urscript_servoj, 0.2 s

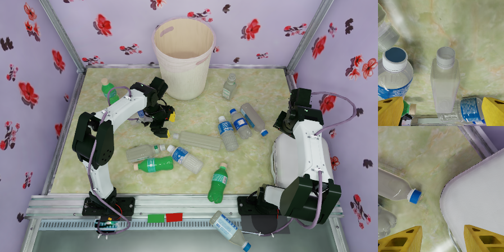R joints -13 70 63 -60 9 20, 260 -396 172, 34 -25 -91, -58 -81 1, 37. L joints -28 108 86 -61 24 -106, 304 70 104, -10 -41 -90, 97 -23 -1, 70. Camera -165 0 946, 49 -1 -87, -1 -100 1
servoj([-0.2282, 1.2202, 1.0992, -1.0433, 0.1655, 0.3533]) # right
rq_move(155) # right
servoj([-0.4804, 1.8913, 1.5071, -1.0729, 0.4264, -1.8490]) # left
rq_move(64) # left

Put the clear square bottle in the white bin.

rq_move(156) # right
servoj([-0.5065, 1.9311, 1.4249, -0.9026, 0.4140, -1.8883]) # left
rq_move(129) # left
